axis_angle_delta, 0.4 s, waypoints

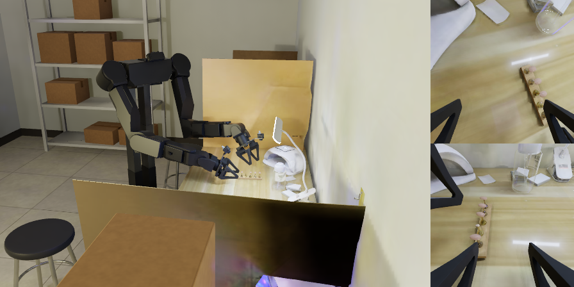R 614 77 39, 68 62 -39, 67 -74 0, 60. L 597 208 64, 57 9 -82, 37 -92 16, 99. Camera 1806 -1099 797, -71 62 -34, 66 75 0

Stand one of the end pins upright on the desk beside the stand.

right position: 0.0 0.0 0.0; rotation: 0.63 0.76 -0.16 0.1; gripper: 6.1
left position: 6.2 -4.0 3.1; rotation: 0.47 0.82 -0.32 12.6; gripper: 9.9
